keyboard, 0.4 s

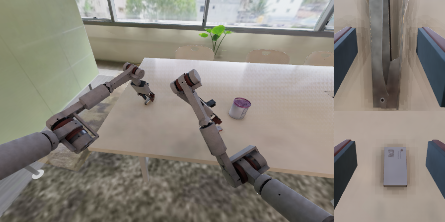R 237 478 518, 65 71 28, 39 0 -92, 52. L -118 546 779, 19 87 46, 92 0 -39, 45. Base. Head 0 40. Camera 569, 0 64 77, 100 0 0

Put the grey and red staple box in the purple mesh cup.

R> d8 f40 s1 e1 x4 L> d1 r15 s8 z15
